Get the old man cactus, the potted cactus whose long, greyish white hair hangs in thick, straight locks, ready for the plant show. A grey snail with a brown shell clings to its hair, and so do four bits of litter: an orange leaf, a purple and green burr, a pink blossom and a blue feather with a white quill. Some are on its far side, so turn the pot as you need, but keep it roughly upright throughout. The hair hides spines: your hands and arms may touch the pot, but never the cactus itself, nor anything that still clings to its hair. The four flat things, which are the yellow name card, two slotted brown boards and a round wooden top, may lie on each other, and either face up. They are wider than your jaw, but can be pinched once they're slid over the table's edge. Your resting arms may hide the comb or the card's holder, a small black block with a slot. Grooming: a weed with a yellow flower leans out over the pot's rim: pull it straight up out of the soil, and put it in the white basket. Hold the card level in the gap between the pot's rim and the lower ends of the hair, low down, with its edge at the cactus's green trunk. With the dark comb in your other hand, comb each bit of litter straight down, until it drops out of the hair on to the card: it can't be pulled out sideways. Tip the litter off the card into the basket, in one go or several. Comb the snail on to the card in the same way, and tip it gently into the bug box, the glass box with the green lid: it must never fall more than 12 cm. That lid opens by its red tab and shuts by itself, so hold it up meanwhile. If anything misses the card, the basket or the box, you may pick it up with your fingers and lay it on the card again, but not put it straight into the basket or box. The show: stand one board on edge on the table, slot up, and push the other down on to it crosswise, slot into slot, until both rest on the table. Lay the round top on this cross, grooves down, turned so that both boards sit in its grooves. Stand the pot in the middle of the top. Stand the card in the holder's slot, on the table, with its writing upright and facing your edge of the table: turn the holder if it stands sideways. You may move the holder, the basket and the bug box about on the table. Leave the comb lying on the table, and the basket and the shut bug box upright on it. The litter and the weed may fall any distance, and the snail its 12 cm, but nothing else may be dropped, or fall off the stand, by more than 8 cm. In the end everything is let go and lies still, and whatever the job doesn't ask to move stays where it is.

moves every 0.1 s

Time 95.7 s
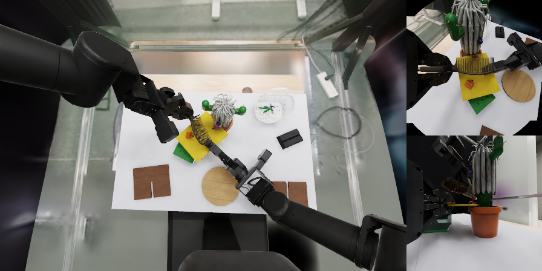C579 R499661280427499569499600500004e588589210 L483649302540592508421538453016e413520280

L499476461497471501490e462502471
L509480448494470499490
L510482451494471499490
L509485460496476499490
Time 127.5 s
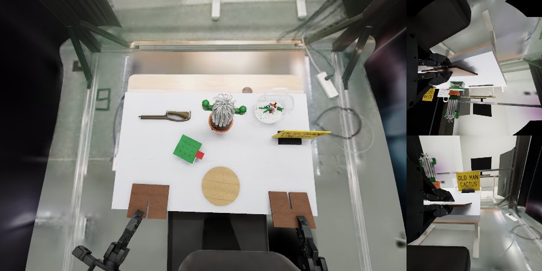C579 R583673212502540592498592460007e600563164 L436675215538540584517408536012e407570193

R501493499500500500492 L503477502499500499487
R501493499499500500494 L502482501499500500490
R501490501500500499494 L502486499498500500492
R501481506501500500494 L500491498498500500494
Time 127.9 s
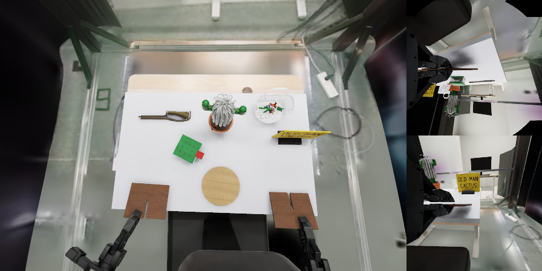C579 R583670212502541591498591459006e602560162 L437668217538540583517409537006e400564195

R501475510 L500493497499500500495e495492496
R501478509 L501484503500500500495e490486498
R500485505e504488494 L499475509
R500492502e500493495 L499478508
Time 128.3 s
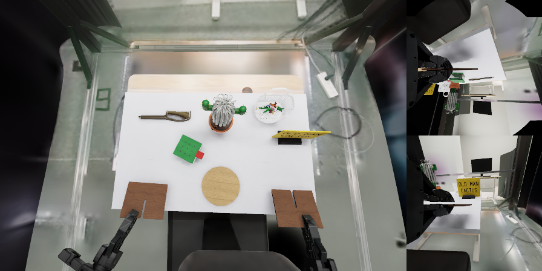C579 R583663215502541591498591459006e606554161 L436661219538541583518409537006e395558195

R501497500 L501484505
L502492501
R500499501 L501498499
R500498502 L501500499
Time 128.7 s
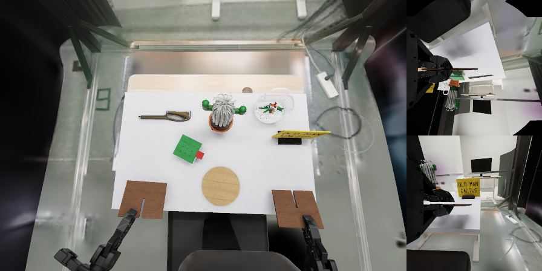C579 R583663214502541591498591459006e606554161 L437658220538541583518409537006e393556197

R500498502
R500499501
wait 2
R500496503499498498494 L505497502496500500495
R500494506498496497494 L509494506493500500495
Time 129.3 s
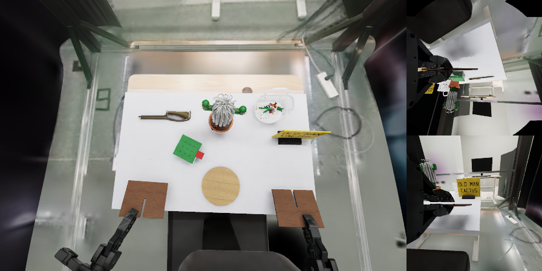C579 R583662215501542591500591458006e608552161 L438658220537544581518410541006e392553198

R499487513495491494494 L520485515486499499495
R498482517492487492494 L530480522480499499495
R497477520491485492494 L541470531475499498495
R496476520490485491494 L546467535471498498495
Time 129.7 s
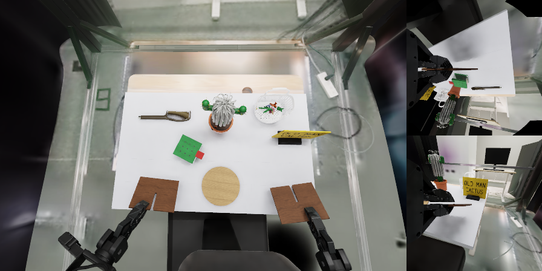C579 R583656223491554584520583449006e620545168 L451651228536570561518430569006e384541208

R496476521490485491494 L549463539471498498495
R496476521490484491494 L550463541471498498495
R497476522491484491494 L552467542474498498495
R496476522491484491494 L556470544477498497495
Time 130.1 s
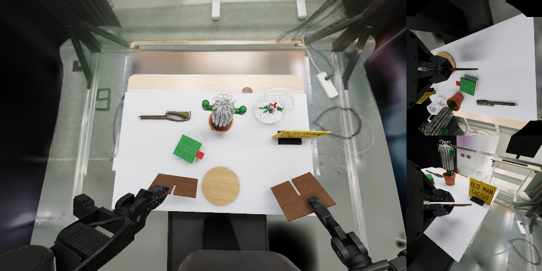C579 R582647231482568571544570444006e634535184 L470639240534591524516469594006e384538217

R496477521490484491494 L561477541480497497495
R496476522490484491494 L564482542483497497495
R496476522490484491494 L568492535486497497495e566589535
R496476523491484491494 L567499534491497498495e573571541
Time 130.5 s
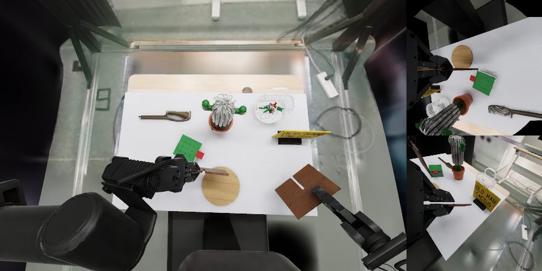C579 R582639239479581554566553446006e641524209 L495635253535593501512494599006e403570227

R496476524491484491494 L565511519492497499495
R495476526491483491494 L564516519496497499495
R494475528491483491494e477455586 L562521514
R492475528490482491494e466444576 L561524511499498500495
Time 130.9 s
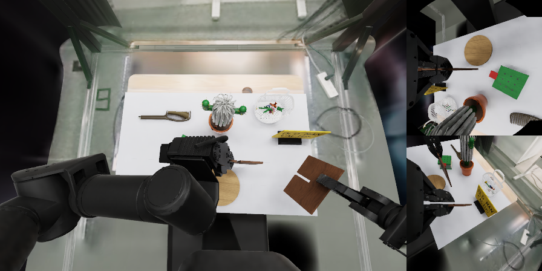C579 R581630247481592535583534456006e636508240 L521641260537593497507500600006e430585238

R486475529490481490494 L560526510500497501495e564521489
R484474535491480489494 L560525509500497500495e565517482
R474478536492481491494 L542527501
R466480539494482492494e478471510 L525525502
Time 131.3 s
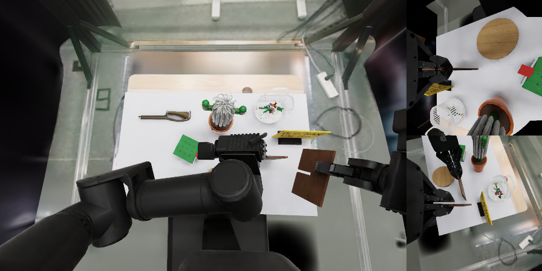C579 R575623255490599512596512474006e621488257 L541651263537593499505499600006e451591233

R459488533495485494494e489499512 L509518501
R456494532497488496494 L503509499
R454500521496490497494 L501504499e504502492
R455503518496490497494 L501502499e504502492
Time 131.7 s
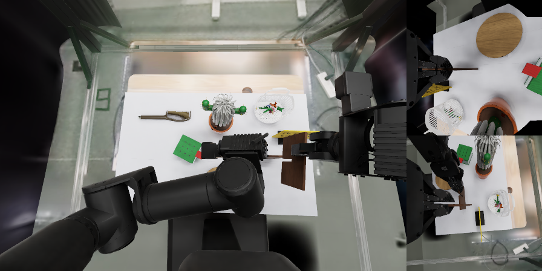C579 R560621266498600504599503489006e614490266 L543655264537593499504499600006e454592231

R461507513496492497494e478527529 L501501498
R466510512497494497494e483530523
R479512504498497500494
R491511501
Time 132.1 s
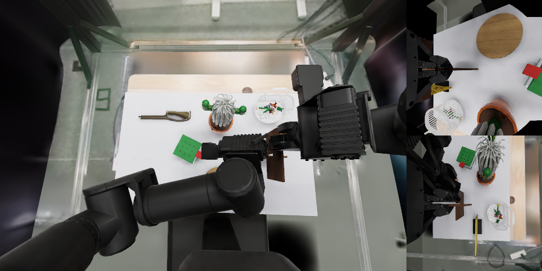C579 R549625270500600501600500496006e608499275 L543655264537593499504500600006e454592230

R500507498
R500503500e503506500
Re504505499
hold
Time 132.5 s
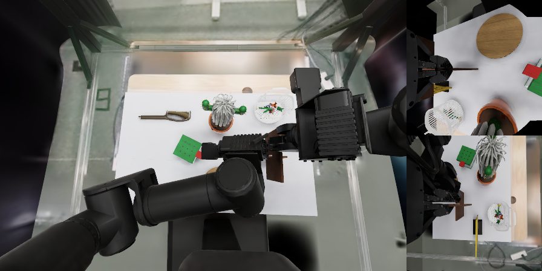C579 R550626269500600500600500496006e608501275 L543655264537593499504500600006e454592230

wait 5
R500501501
R500503502499500500494
R500505501
R499505501e505511499
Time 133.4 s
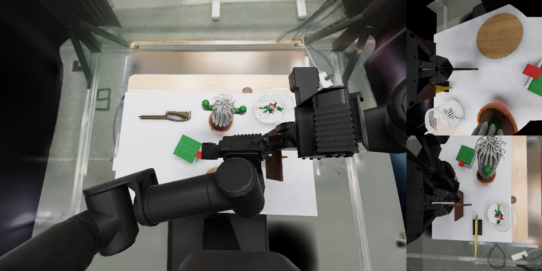C579 R550627270500600500600500497006e608502275 L543655264537593499504500600006e454592230

R499506499e506513499
R499506499
R500509499
R500511500
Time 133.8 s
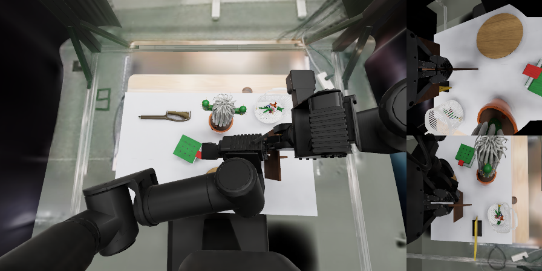C579 R549630270500600500600500496006e609506275 L543655263537593499504500600006e454592230

R501508499
R501503498e502505500
R501502498 L502498501
R501501498 L502498501
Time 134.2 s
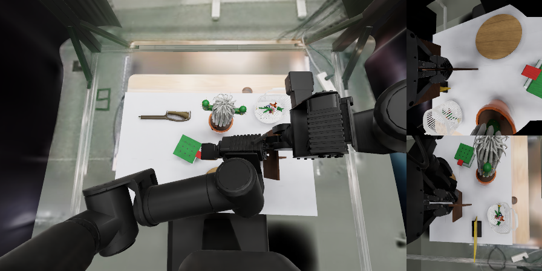C579 R549631270500600500600500496006e609507276 L542656263536593498504500600006e454592230

R501501498 L502498501
R501501498 L502498501
R501501498 L502498501
R501501498 L502498501
R501501498 L502498501
R501501498 L502498500
R501501498 L502498500
R501501498 L502498501
R501501498 L502498501
R501501497 L502498500500499500514
R501501496 L502499500500499500506
R500501495 L501499500500500498500
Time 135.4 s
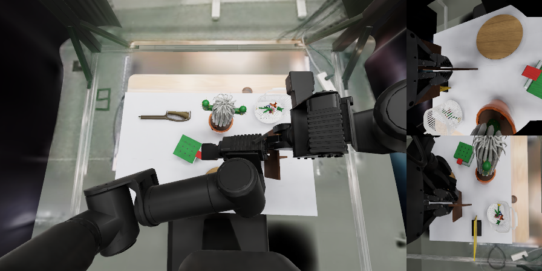C579 R550631271501600500600499496006e609507276 L543655263537593499503500600012e454592229

R499501494 L499500500500500496500
R498503494 L495502500500500492500
R500500500500500500494 L500500500500500500500
R500500500 L500500500500500500500
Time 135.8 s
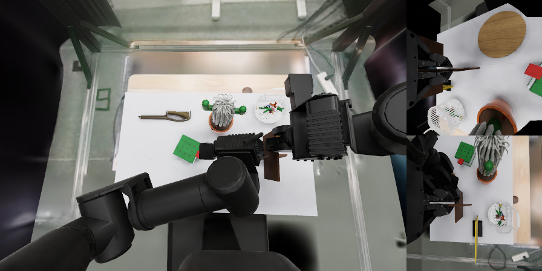C579 R550632270501600500600499496006e609508276 L544654264542591499504499600011e451592227

L507497500501502497500
R498500499 L498502498
R499500498 L495505497
R499500498 L495505497
L493506497
L492507497
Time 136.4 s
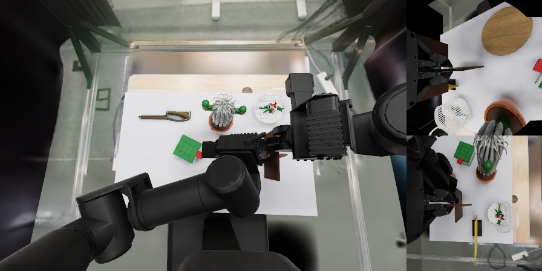C579 R550632270501600500600499496006e609508276 L546652265545589500505497600011e451592226

R499500499499499501494 L488509496498499501500
R500500499 L486511495
R502500501499500500494 L484512495498498502500
R502500501499500500494 L484511495498498502500
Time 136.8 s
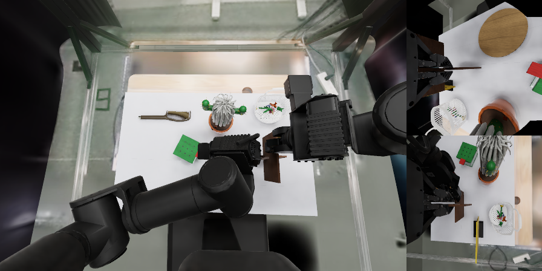C579 R549632269500600498600500497006e609508276 L542654264545589499504499600011e448592225

R501503502 L485510495
R501506503 L486510495
R501510502e501510500 L489509496498499501500e491499502
R502513501e501512501 L491508497e492499504
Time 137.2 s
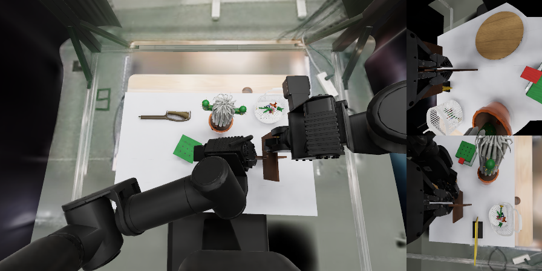C579 R549635269499600498600501498006e609510276 L540656263546589499503500600011e445592224

R501515500 L492506499
R501515500 L494505497
R501514500 L494506497
R501513500 L494506497
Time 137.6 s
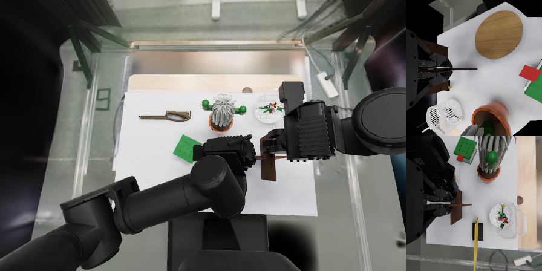C579 R549640269499600498600501497006e608514277 L539656263546589499503500600011e445592224

R501510501 L494506497
R502507500 L494506497
R502503501 L494506497
R501501501 L494506497
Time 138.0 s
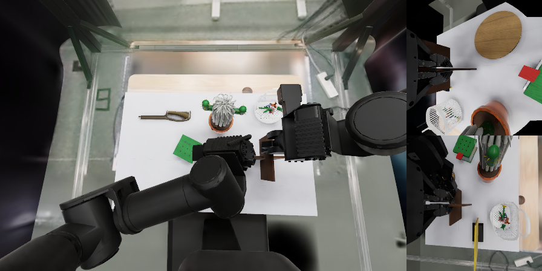C579 R549642269499600498600501497006e607516278 L539656263545589499503500600011e445592224

L496505497
L497503498
L498502499
L499501499
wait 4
R500501502
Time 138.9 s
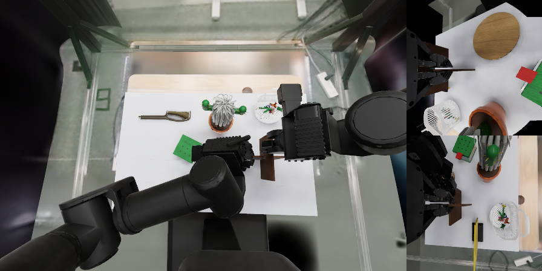C579 R550642269500600498600500497006e607516278 L538657263545589498503500600011e444592224

R500502503
R500503502
R499504501
R499504500
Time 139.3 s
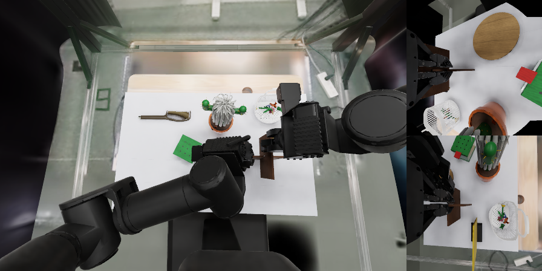C579 R550644270500600498600500497006e606517278 L538657263544590498503501600011e444592224

R499504500
R500505500
R500505500
R500505500
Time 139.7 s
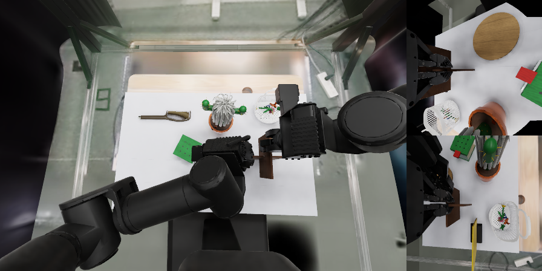C579 R550646270500600498600500497006e606518278 L538657263544590498503501600011e444592224

R500505499
R500503500
hold
hold
hold
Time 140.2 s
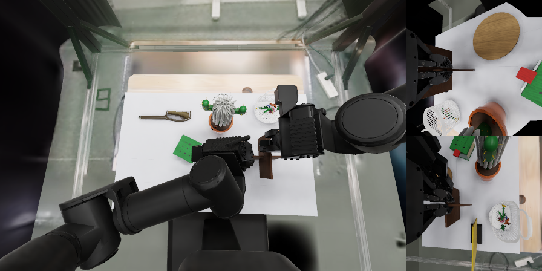C579 R550646270500600498600500497006e605518279 L538657263544590498503501600011e444592224

L500500500500500500524
L500500500500500500524
L500500500500500500517
L500500500500500500506
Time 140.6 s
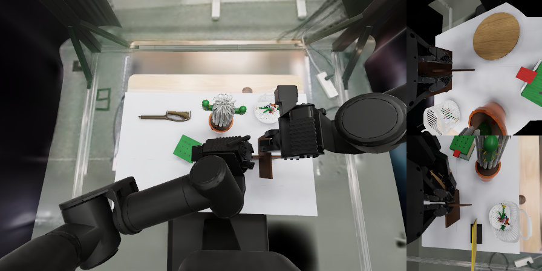C579 R549647270500600498600500497006e605519279 L538657263544590498503501600034e444592224

hold
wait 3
R500504500 L497496500
R500509500 L495491500
R500513499 L491480502
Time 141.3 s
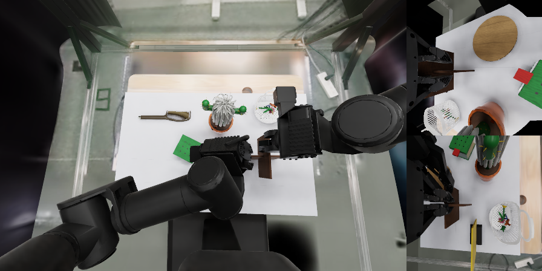C579 R549649270499600498600500497006e604520279 L536655262544590498503501600034e443591225

R500514499500499500494 L488472502
R500515499 L484471502503505501500
R501515500 L480473500505509503500
R501515499 L479483500508515506500
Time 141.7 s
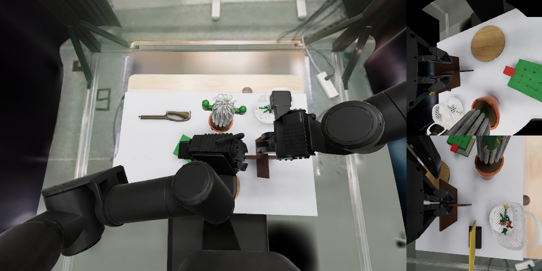C579 R549655270499600498600501498006e602524280 L529644262541591497512498599034e436589232

R500515499 L482491497509520508500e484489525
R500511499 L482496497510521509500e485489524
R500507500 L482498495510521508500
R500505501 L484498497508518507500
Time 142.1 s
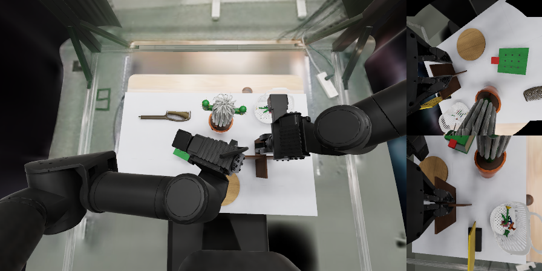C579 R549659270500600498600500498006e601527280 L521643260529596499541488591034e430584242

R500505500 L487498498507515506500
R500503500 L492498500505511504500
L494499499503507502500e496490518
L498499501502503501500e498493514
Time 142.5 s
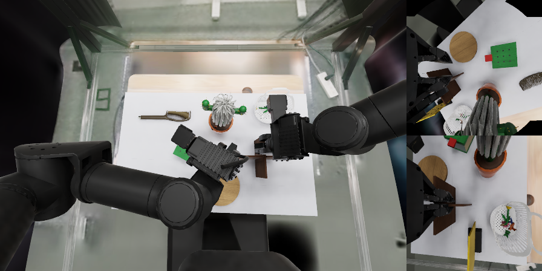C579 R549660270499600498600501498006e600528280 L518643259524597501553486584034e428581248

L499499501
hold
hold
hold
hold
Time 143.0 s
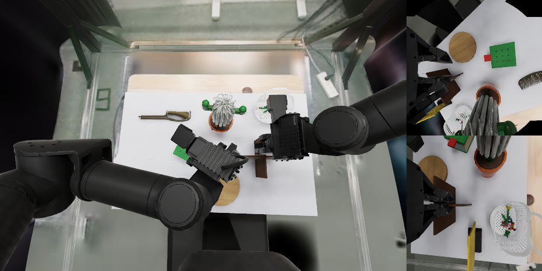C579 R549660270499600498600501498006e600528280 L518643259523597502554486583034e428580249

R500501500500500500529 L500502501501503501525
R500501500500500500529 L499504500502505502525
R501494500500500500524 L498511499506512505518
R501488500500500500510 L497517498508518507507e506491521
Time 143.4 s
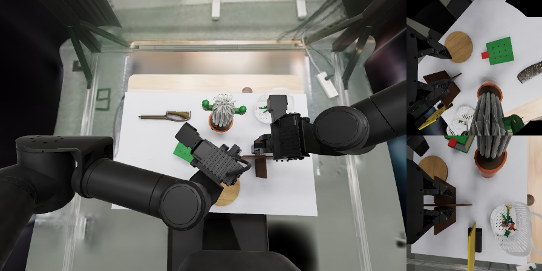C579 R549659270499600498600501498032e601527280 L517646259519598505564484575058e429579252

R500476501 L495523497510524510500e510489526
R500467501 L494525499513528512500
R504463497503499501500 L494527498513529512500
R509462492506498502500 L494528497512529512500
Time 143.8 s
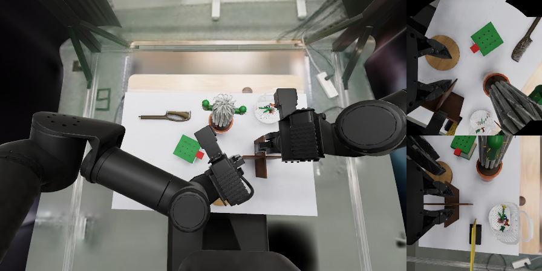C579 R551646269499600501600501500034e607520278 L516656258508598517590486541059e435576260

R525476473512496502500 L494527498512527512500
R536490460519493503500e534516474 L494525498512526511500
R542502440516494502500e534541469 L495521498510522509500
R539508443516495502500e532552463 L495518499508518508500
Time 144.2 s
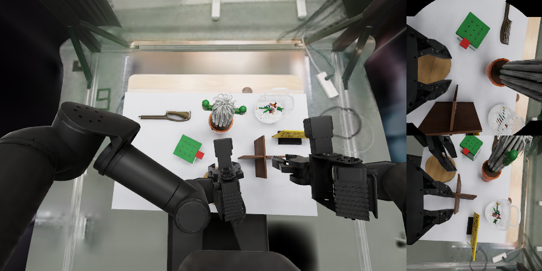C579 R561642260493596527599504511034e617525269 L514665257503595531600495506059e441575264

R530507449511496502500e525543467 L497509500504510505500
R529515446512496502500e525552455 L498505500502505503500
R528525444514495501500 L499504500502504502500
R524534445513495501500 L499503499501503501500
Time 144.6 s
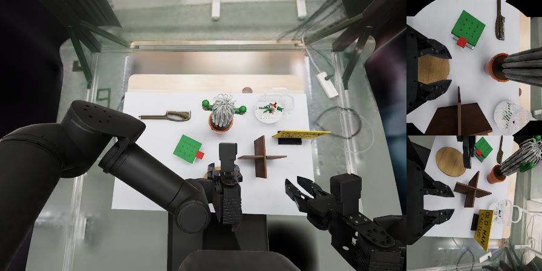C579 R570648243486587548598505521034e626544251 L513668257501594534600500497059e444575265

R517536450512496501500
R513531460510497501500e503538443 Le496503496
R510527465508497501500e500529450 Le495503495
R509518477506499500500
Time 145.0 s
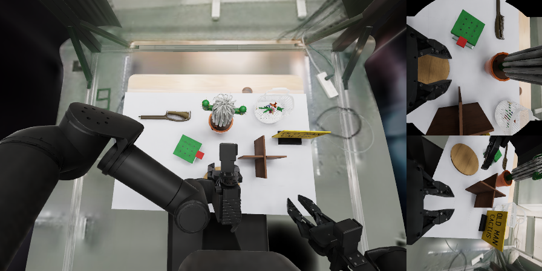C579 R574659228481578559596503527034e627559232 L513668257502594534600500496059e443575264

R505511485503500500500
R501505495
R501502499e503499492
Re504497494
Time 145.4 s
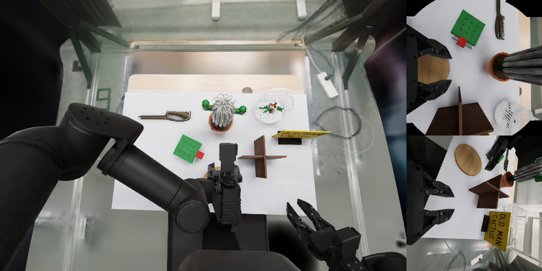C579 R574661226480577561596503527034e626562227 L513668257502594534600500497059e443575264

R502499500
hold
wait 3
L500506503
L499512506
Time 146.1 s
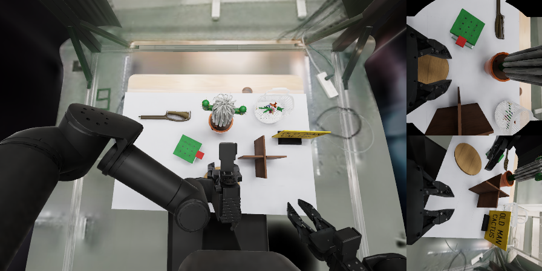C579 R575661226481577561596503527034e626562227 L513669258502594534600499496059e443576263

L498521509
L498528511
L499523507
L501515503e499508488
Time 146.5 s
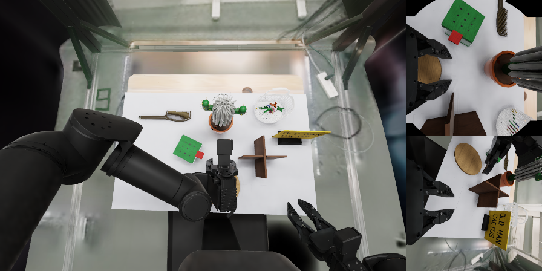C579 R575661226481577561596503527034e626562227 L512679261501594534600500496059e443577262

L502509500e498507489
L499506499
L501502497
L501501496
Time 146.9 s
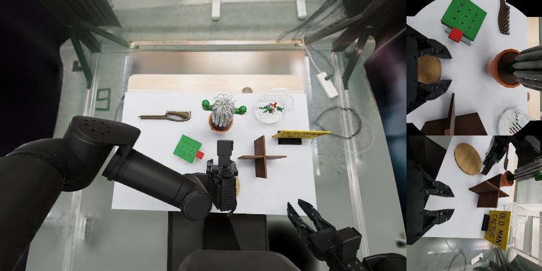C579 R575661226481577561596503527034e626562227 L512681261501594534600500497059e442579259

L501500485
L500500475
L501501466e498513478
L501500466e497513476
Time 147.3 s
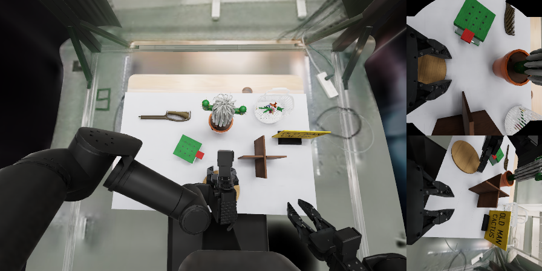C579 R575661226481577561596503527034e626562227 L512680252501594535600500496060e442582254

L499501466
L500501468
L500501470
L500501474e498508480
